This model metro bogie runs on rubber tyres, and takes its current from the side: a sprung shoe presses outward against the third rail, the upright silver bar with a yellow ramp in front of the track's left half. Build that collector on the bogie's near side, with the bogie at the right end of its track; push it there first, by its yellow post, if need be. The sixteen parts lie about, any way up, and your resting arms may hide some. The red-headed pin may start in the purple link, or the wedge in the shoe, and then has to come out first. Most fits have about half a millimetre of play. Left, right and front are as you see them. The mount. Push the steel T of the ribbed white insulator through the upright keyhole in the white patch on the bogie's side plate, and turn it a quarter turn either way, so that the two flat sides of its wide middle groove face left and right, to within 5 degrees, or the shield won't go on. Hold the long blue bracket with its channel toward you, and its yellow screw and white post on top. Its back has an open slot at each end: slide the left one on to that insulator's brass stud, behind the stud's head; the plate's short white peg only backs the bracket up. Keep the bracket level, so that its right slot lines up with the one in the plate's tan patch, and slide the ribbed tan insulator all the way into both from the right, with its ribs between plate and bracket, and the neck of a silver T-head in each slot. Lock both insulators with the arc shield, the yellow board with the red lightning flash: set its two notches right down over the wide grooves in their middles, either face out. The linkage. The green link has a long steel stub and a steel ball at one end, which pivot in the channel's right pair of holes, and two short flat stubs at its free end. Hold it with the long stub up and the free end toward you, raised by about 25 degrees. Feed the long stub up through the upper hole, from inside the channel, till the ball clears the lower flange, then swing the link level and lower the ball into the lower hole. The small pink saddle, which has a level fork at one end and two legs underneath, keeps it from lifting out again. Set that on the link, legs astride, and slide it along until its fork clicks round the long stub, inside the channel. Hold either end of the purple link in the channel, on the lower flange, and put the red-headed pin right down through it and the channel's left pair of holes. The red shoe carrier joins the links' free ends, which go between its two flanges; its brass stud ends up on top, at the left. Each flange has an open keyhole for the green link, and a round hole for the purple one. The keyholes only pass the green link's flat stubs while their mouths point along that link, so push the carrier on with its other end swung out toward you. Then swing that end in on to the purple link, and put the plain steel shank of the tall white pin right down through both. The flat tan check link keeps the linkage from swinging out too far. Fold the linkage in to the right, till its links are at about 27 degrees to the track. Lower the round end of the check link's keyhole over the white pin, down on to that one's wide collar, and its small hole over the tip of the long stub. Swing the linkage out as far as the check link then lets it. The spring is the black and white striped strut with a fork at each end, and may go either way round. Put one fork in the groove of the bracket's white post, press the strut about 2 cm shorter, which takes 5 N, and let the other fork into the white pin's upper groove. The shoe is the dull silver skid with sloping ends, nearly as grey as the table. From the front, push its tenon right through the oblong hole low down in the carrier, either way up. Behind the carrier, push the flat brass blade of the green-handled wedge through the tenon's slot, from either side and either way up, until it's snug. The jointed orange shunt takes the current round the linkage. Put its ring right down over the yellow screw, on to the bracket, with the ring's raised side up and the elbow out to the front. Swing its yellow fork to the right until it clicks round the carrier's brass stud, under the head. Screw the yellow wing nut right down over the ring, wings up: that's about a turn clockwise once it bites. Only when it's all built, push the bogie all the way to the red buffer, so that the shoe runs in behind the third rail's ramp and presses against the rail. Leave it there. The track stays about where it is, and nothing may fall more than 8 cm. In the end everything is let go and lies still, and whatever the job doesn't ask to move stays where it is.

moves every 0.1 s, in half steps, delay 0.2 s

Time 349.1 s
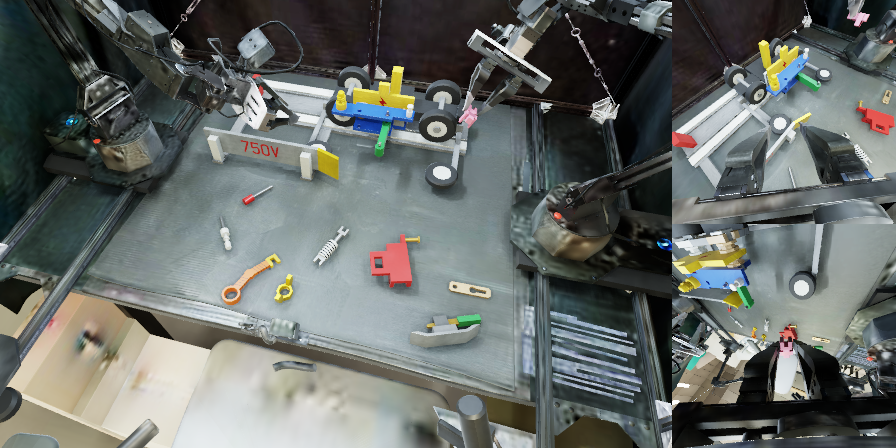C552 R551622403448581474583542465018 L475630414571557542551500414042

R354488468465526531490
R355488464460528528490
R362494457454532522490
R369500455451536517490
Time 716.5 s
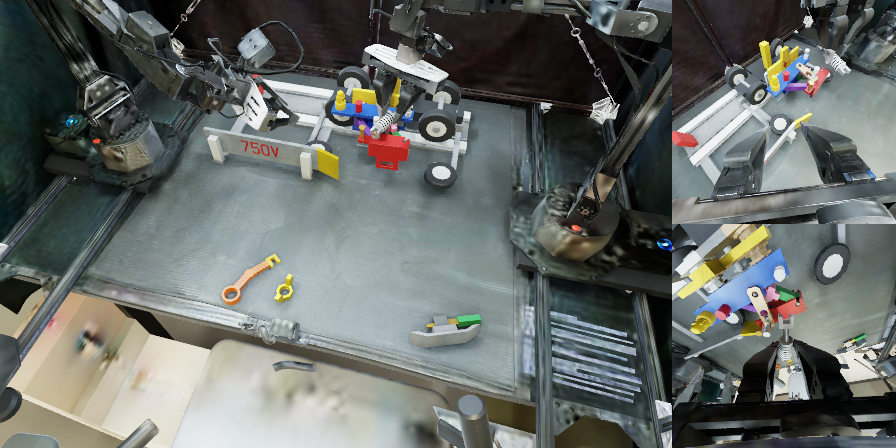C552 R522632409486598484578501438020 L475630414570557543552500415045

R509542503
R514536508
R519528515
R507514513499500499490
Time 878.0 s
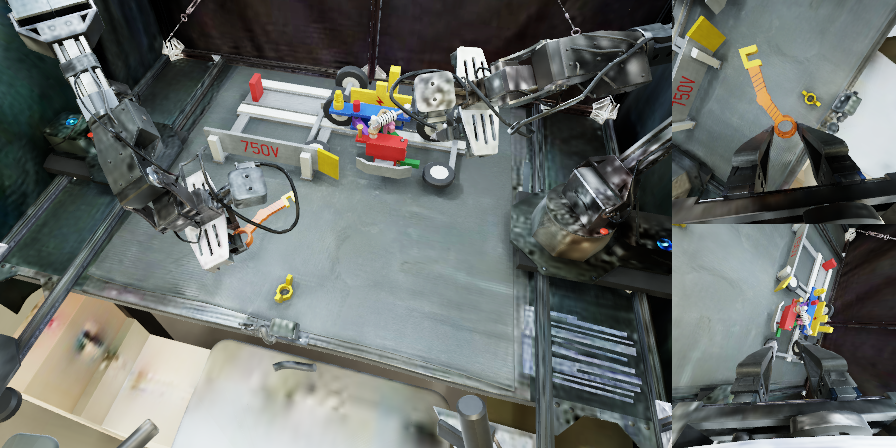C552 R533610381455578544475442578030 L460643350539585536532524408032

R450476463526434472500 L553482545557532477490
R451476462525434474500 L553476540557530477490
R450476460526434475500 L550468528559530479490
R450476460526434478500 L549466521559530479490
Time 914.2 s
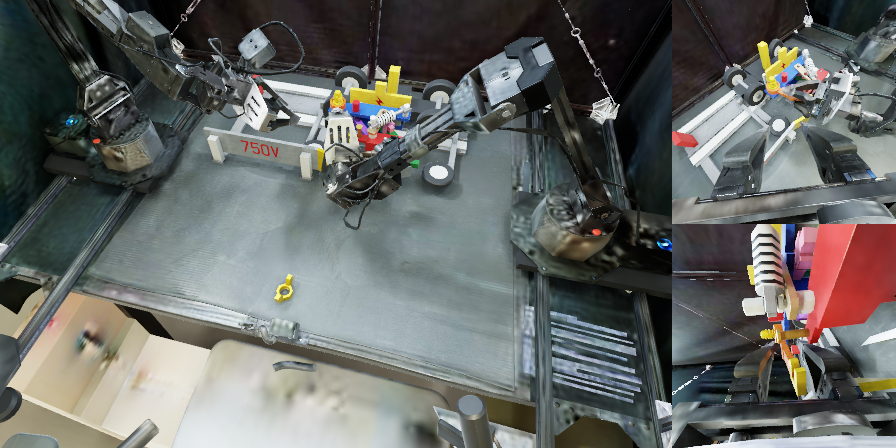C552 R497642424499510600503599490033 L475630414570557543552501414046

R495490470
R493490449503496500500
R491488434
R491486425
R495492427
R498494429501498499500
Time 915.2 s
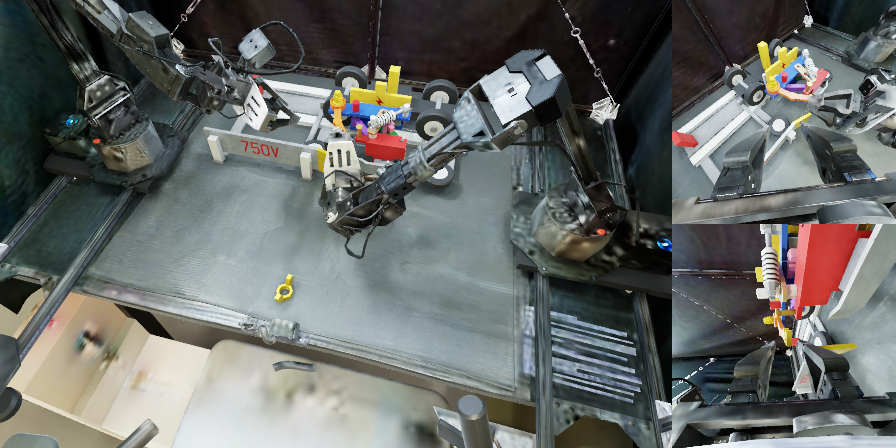C552 R497641407498509600504599491033 L475630414570557543552501414046

R496490463
R496490466
R496492469
R496490472
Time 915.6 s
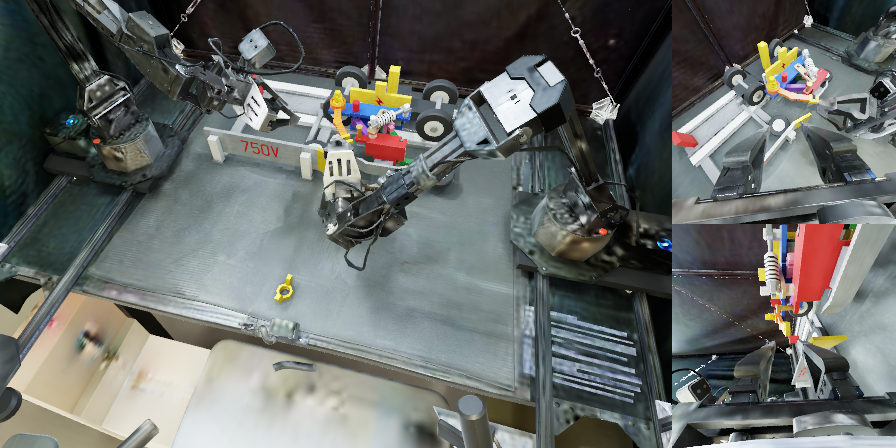C552 R498641402499509600504599491033 L475630414570557543552501414046

R498488482
R498482493500500503500
R500484494
R498484493
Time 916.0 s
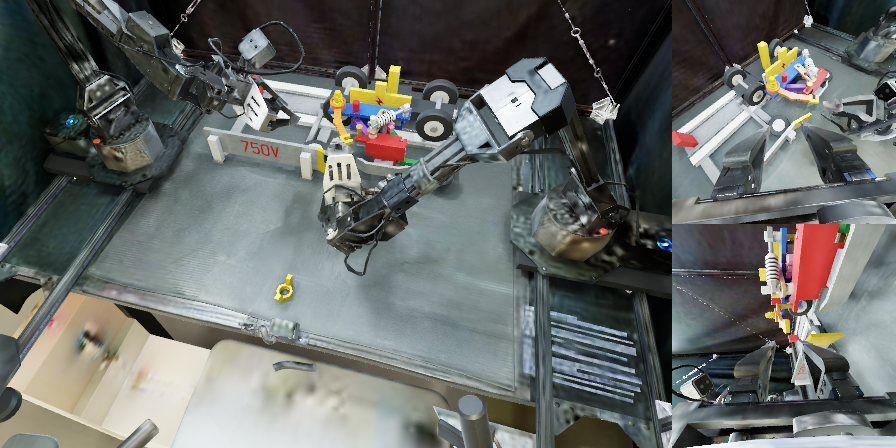C552 R498641401499509600505599491033 L475630414570557543552501414046

R498484493
R498484493
R497482492
R497482492
R497484494
R497484492
R497484494
R497484494
R497484494
R497486494
R498488493
R497492494
R497496494
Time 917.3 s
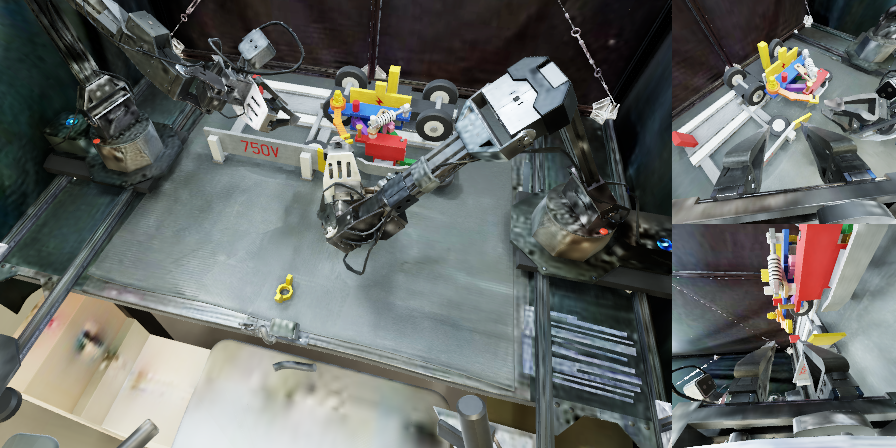C552 R498639401499509600504600491033 L475630414570557543552501414046

R497496494
R497496494
R498498496
R498498496
R498496496
R498496496
R498498496
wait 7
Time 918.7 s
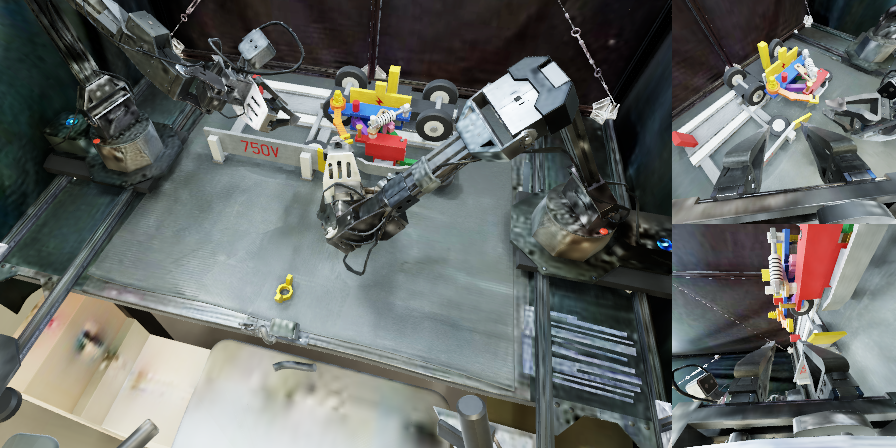C552 R497639400499509600503600491033 L475630414570557543552501414046

hold
R506472503499502510512
R513446504496502518512
R524444509491506544506
R534460513486510561500
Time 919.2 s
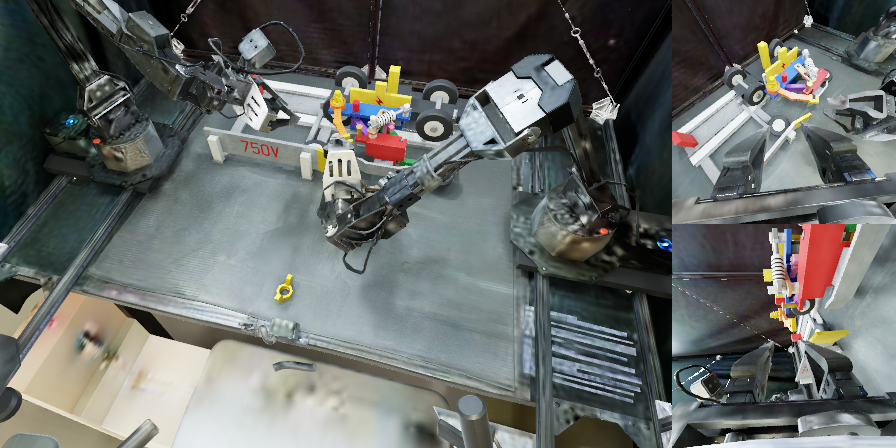C552 R498634400499510599498599490044 L475630414570557543552501414046

R541472515485512568500 L514488511489480497476
R543478513485512568500 L530478523477460498476
R543480513485514568500 L540474530467442497487
R544482514483514570500 L540480530463434501500
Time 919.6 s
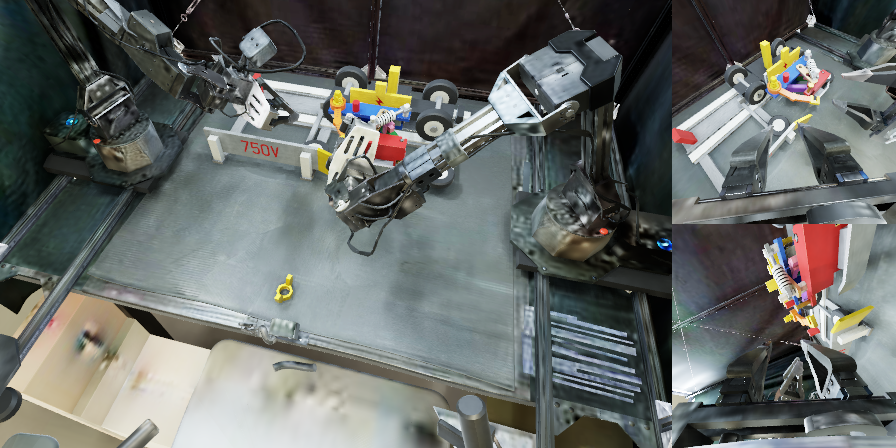C552 R504625401498519598449584483044 L478628416564560548564493423023

R546486513482516568500 L537488522459434502500
R547488514482518568500 L534492516458434504500
R546492513483520567500 L536494506453436505500
R547494514483522567500 L537496499452438507500
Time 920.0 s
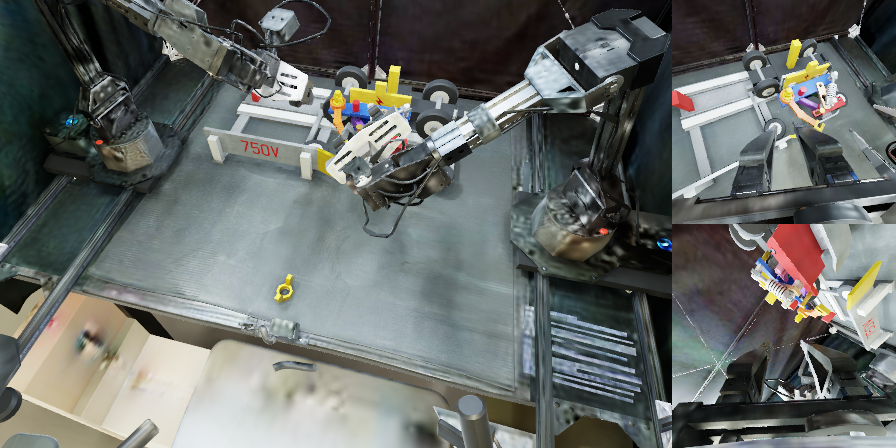C552 R510620402496528596415549482044 L484627420541574553589481458023

R547498512482522566500 L538496492451440508500
R548500510482524566500 L541492483448442508500
R547502509482524566500 L545488476444446510500
R547504509482526566500 L547482471441448510500
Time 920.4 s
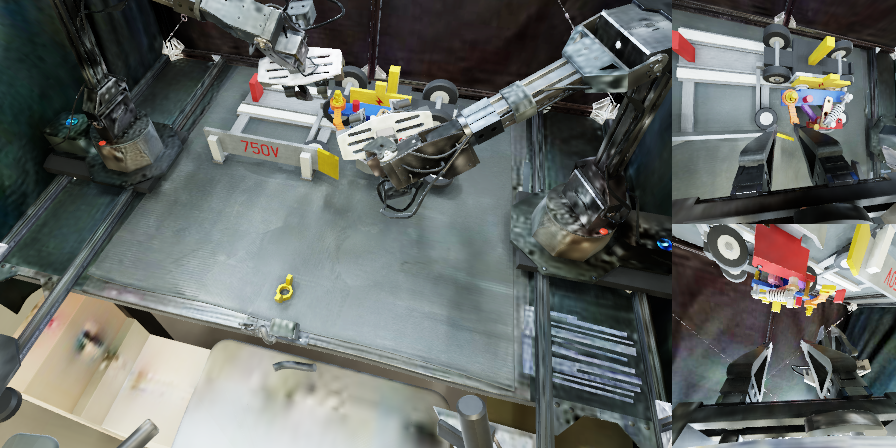C552 R517617402494536593401511490044 L489628420520588542598480495023

R547508509482528566500 L546482472444456510500
R545510507480528564500 L546482472446464507500
R547512506480530564500 L529508481465478505500
R544512503479530563500 L513534493482490505500
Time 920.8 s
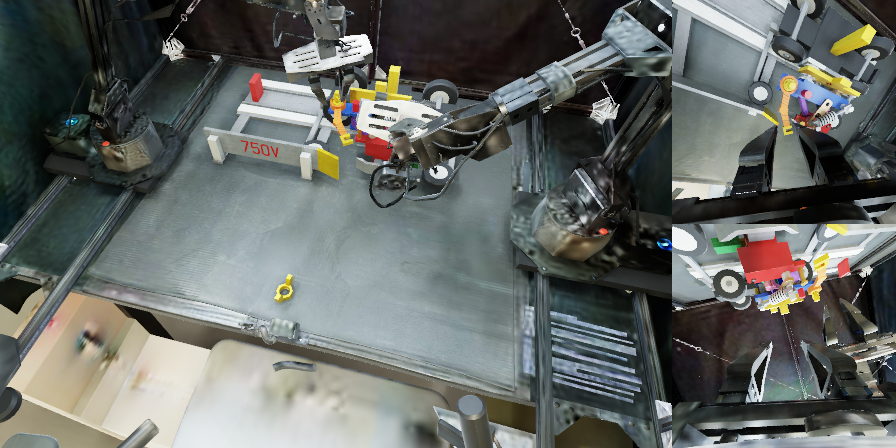C552 R524615403491544590406466507044 L497627415505599514595491529023

R544516503478532564500 L504532490493498502500
R542518502478532564500 L500526486497500503500
R542520502477534561500 L500512486
R540522499476536560500 L498504490
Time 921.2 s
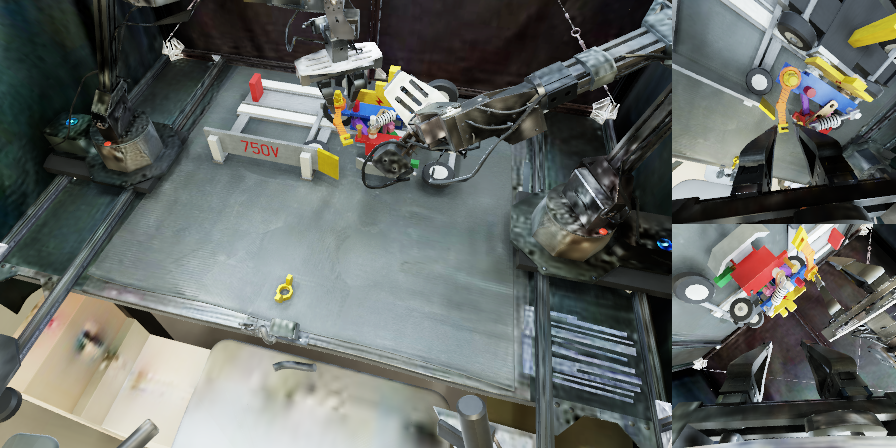C552 R533614402486552584437430533044 L498633415501600507594497534023

R538524498476536560500 L498500487
R538526498475536559500 L498496490
R537526496475538559500 L498496490
R535528495473540557500 L497498489
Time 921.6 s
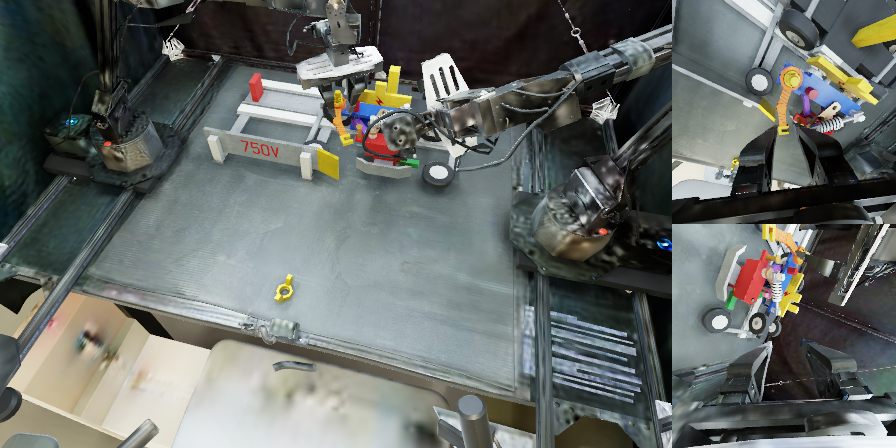C552 R539615402482557580473419552044 L498633415501600507594497534023

R532530492472540556500 L498496490
R531528494472540556500 L497496489
R531530494472542553500 L497496489
R530530492472542553500 L498496487
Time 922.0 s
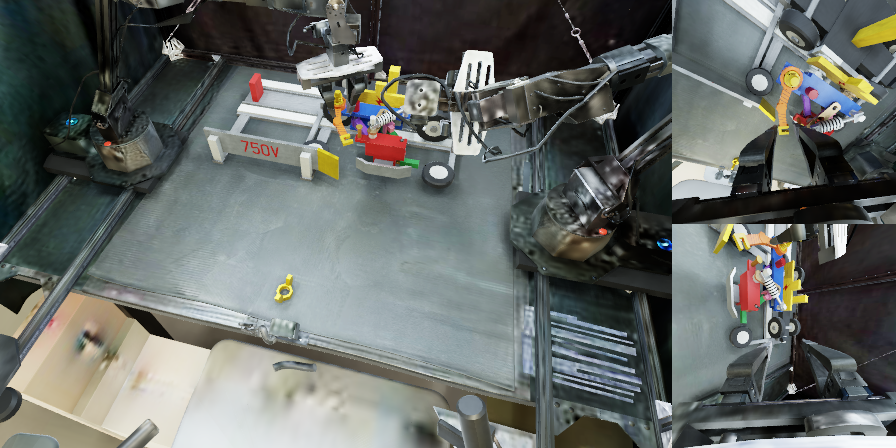C552 R545616400476563574519428567044 L498633415501600507594497534023

R527532489470542552500 L498496487
R525534488467542552500 L500496489
R525534488466542550500 L500496489
R524534490467542549500 L497496489
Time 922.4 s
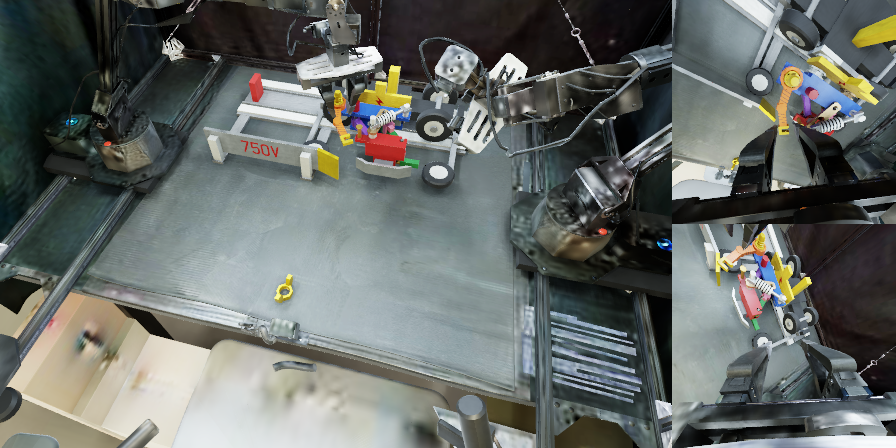C552 R551619398470567567563461567044 L498633415501600507594497534023

R520532491467540543500 L497496489
R515532490470538538500 L500496489
R508522494481524523500 L500494489
R501512496492510509500 L500494492
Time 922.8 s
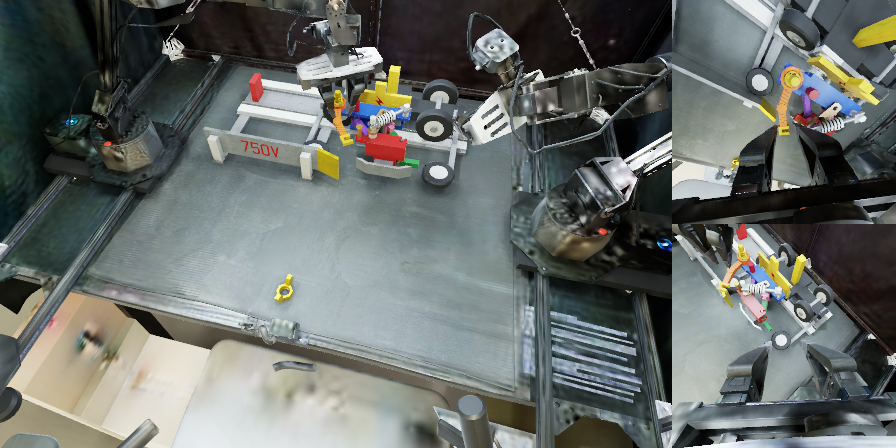C552 R555621396464570562583494556044 L498633415501600507594497534023

R497512497 L500494489
R497514500 L498496487
R496516499 L498494490
R496516499 L500494489
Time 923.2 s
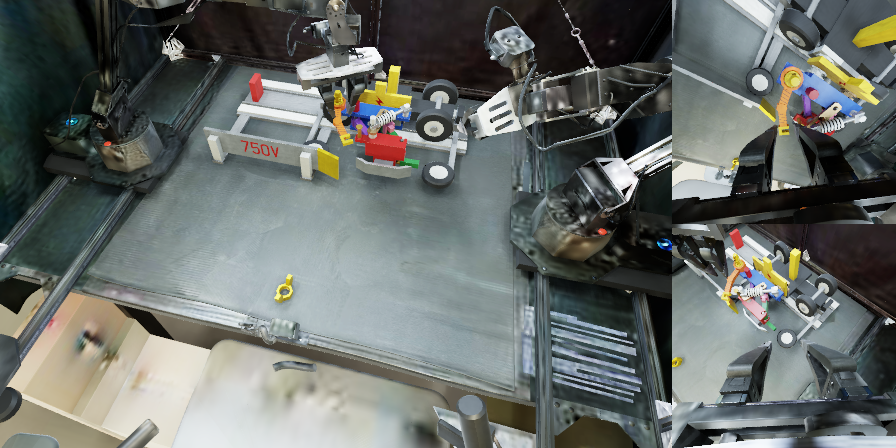C552 R556620396462570561585501552044 L498633415501600507594497534023

R494516500 L500494489
R494516497 L500494492
R494516500 L500494489
R496518499 L498494487
R496516499 L500494489
R494516500 L500494489
R494516500 L500494489
R494516500 L500494489
R496516499 L498494490
R496516499 L500494489
R494514500 L500494489
R493516499 L500494489
R494516500 L500506483
R494516500 L498522479499504499500
R494516500 L500526486
R494516500 L501526493
R496516499 L501520499499500499500
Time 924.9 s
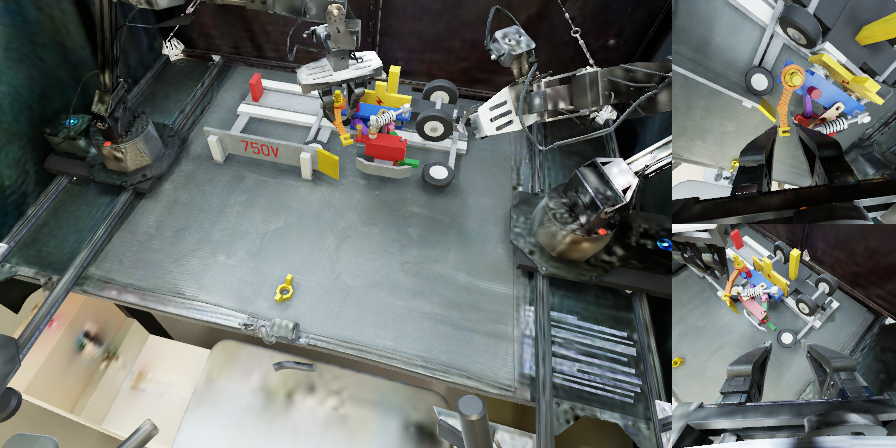C552 R556620396462570560585502552044 L498636414501600507594497533023

R496516499 L499516501
R494516500 L499514499
R493516499 L500512500
R496516499 L500514500
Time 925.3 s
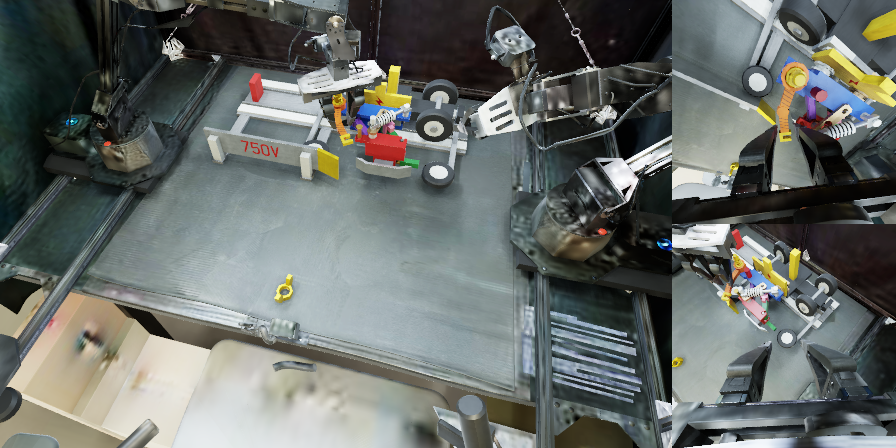C552 R556620396462570560585502552044 L499640414501600507594497533023

R494516500 L499508501
R494516500 L497506500
R496516499 L497506500
R496516499
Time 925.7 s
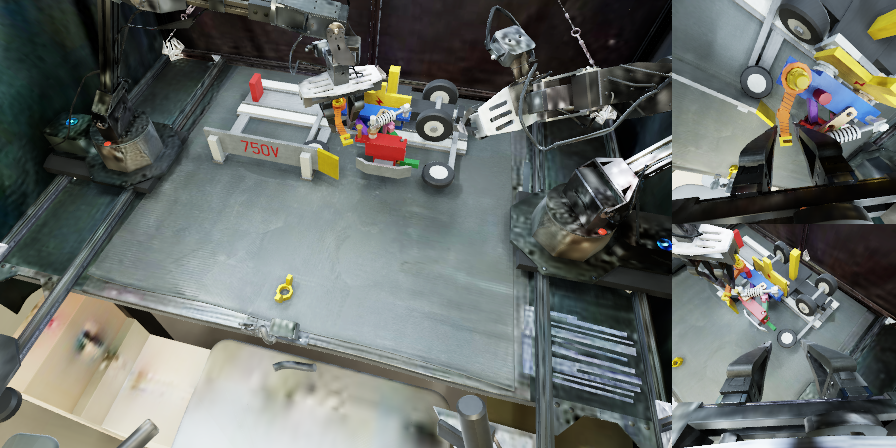C552 R556620396462570560585502552044 L499642414501600506594497533023

R494516500
R493516499
R494516500 L497498497
R496516499 L499496499
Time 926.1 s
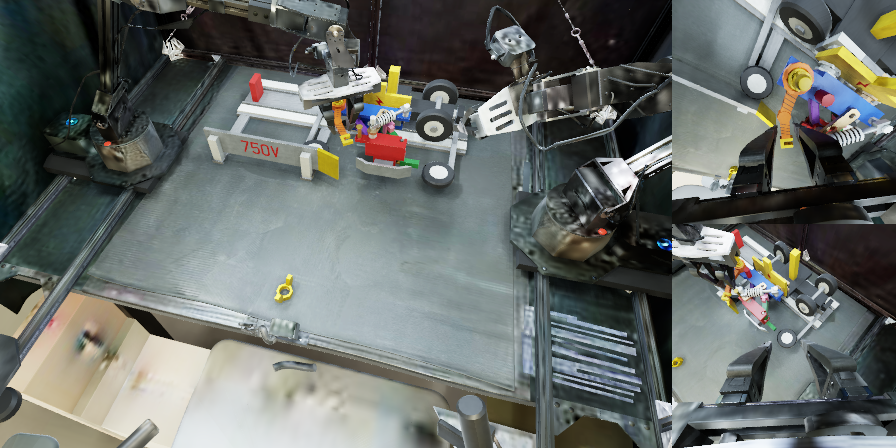C552 R556620396462570560585502552044 L498643414501600506594497533023

R496516499 L500494497
R494516500 L501494499
R493516499 L500494500
R494516500 L500496500
R494516500 L500496500
R493516499 L501492499
R494516500 L500492500
R496516499 L503494500
R496516499 L508478500500500494500
R494516500 L516460498498500490500
R493516499 L516462498498500490500
R496516499 L513468498500500492500
R494516500 L507480501
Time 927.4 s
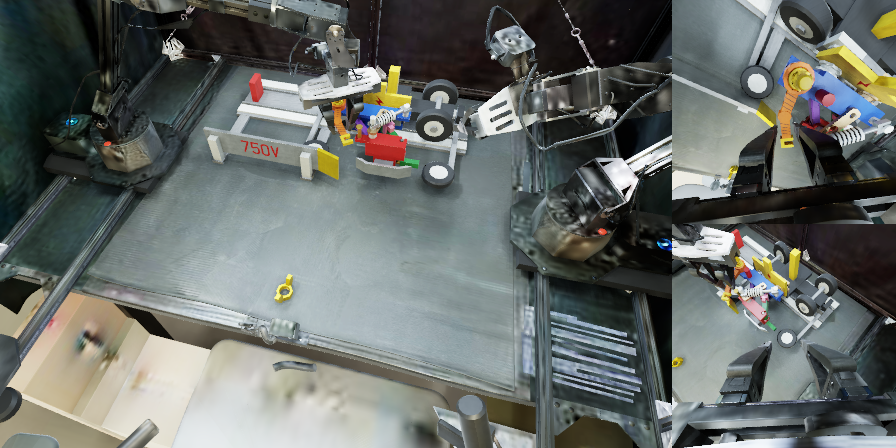C552 R556620396462570561585502552044 L499642414502600506594497533023

R493516499 L503486500500500497500
R493516499 L501490501
R496516499 L499496501500500500500
R494516500 L496502499
R494516500 L494504500500500503500
R494516500 L496502502
R496516499
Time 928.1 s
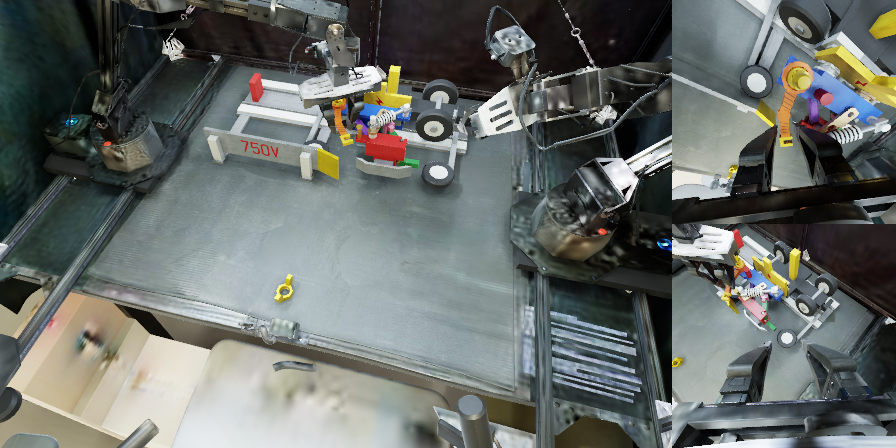C552 R556620396462570561585502552044 L498643414501600506594497533023

R496516499
R494516500
R494516500
R494516500
R496516499
R494516500
R494516500
R493516499
R494516500
R496516499
R494516500
R494516500
R494516500
R496516499
R493516499
R494516500 L503500500501500499478
R494516500 L503500500501500499478
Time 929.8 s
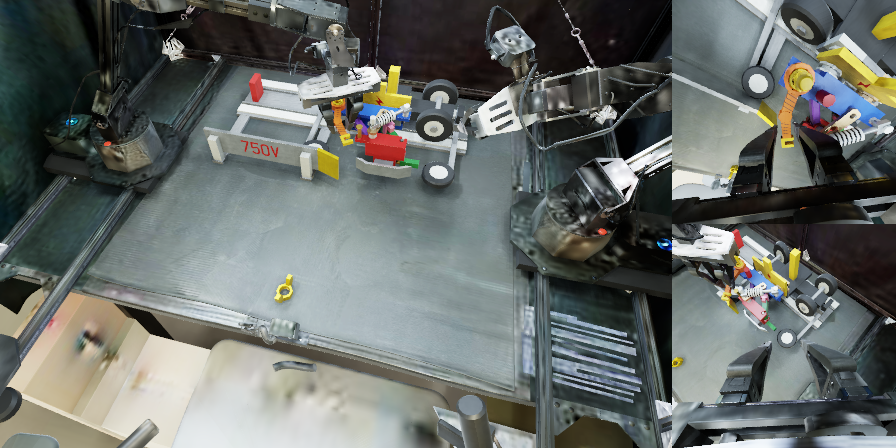C552 R556620396462570560585502552044 L498643414500600506594498533023

R494516500 L501500499500500500489
R494516500 L500498497500500500489
R494514500 L501500499500500500489
R493516499
R494516500
R496516499
R494516500
R494516500
R494516500
R496516499
R494516500
R494516500
R493516499
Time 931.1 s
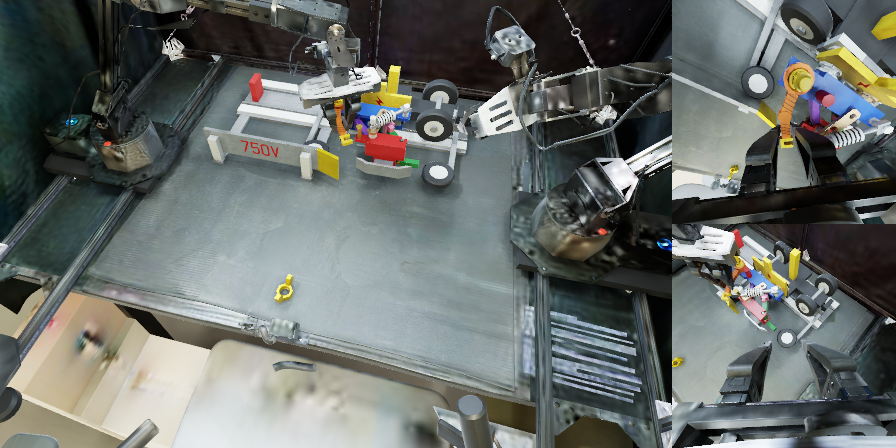C552 R556620396462570560585502552044 L498643414500600506594498534012

R494516500
R494516500
R494516500
R494516500 L500500500499492499490
R496516499 L501500501496484499490
R496516499 L501500501494478497490
R496514499 L501500501493478499490
R497512500 L501500501496478499490
R497514500 L500498503496476499490
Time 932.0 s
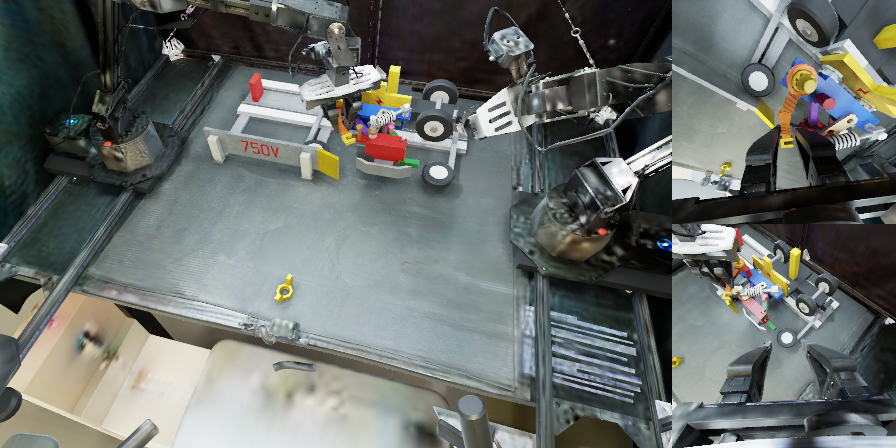C552 R556621396462570561585501552044 L499643414501600504589497546012

R497512500 L501498501497478500490
R496512499 L501498501497478500490
R497512500 L504500501499478499490
R497512500 L504500501500478500490
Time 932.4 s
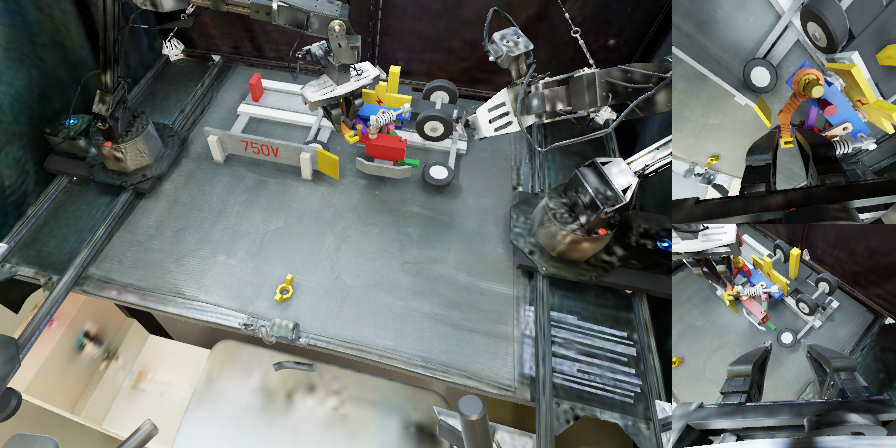C552 R556621396462570561585501552044 L499643415501600502582498557012

R496512499 L503498500500486500490
R497512500 L501498499
R497512500
R497510500
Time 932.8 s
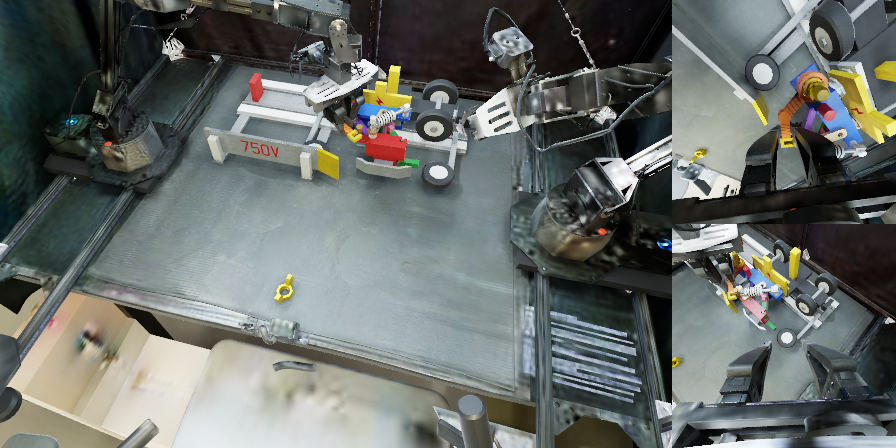C552 R556621396462570561585501552044 L500643415501600503576497565012

R497512500
R497512500
R496510499
R497512500
R497510500
R497512500
R496510499
R497510500
R497512500
R497512500
R497512500
R497512500 L497496503499492499490
R496510499 L496492507497482497490
R497512500 L497492509494476497490
R497512500 L496490510494474497490
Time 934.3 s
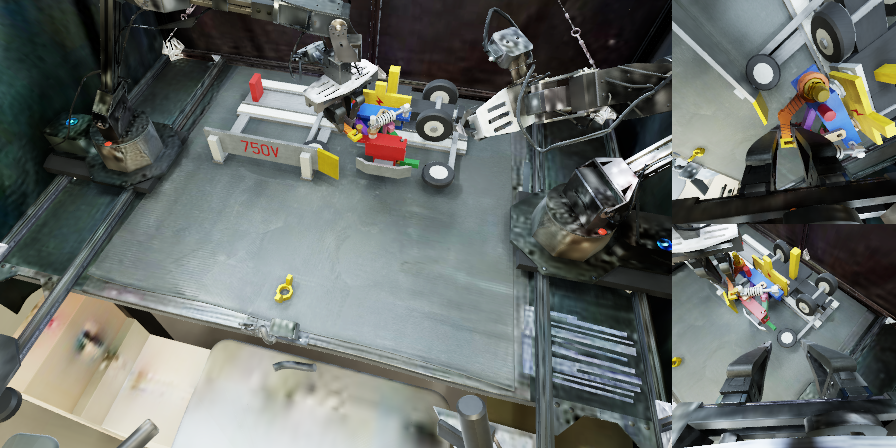C552 R556621396462570561585501552044 L500643415502600502572498570012

R497512500 L496492513497472497490
R497512500 L499494513499474499490
R496510499 L499496516499474499490
R497512500 L500496517500474497490
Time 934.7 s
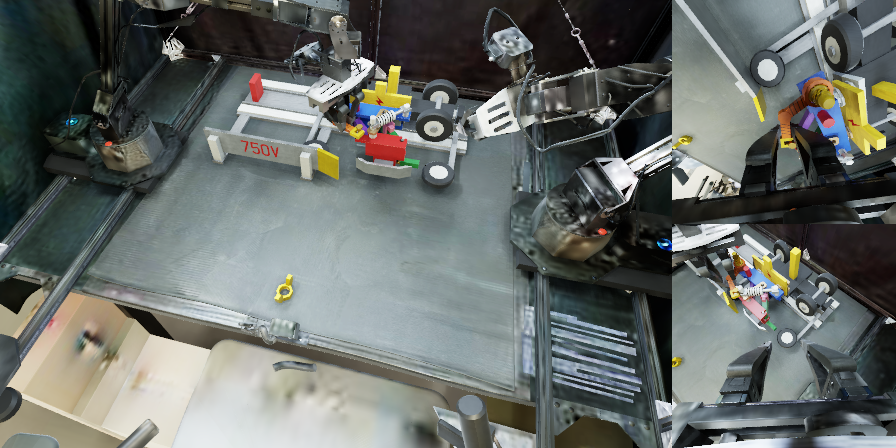C552 R556621396462570560585501552044 L501642416502600500561499579012

R499510501 L500494517500474497490
R497508500 L498494517500474497490
R497508500 L500498514500482500490
R500508500 L505502513500492500490
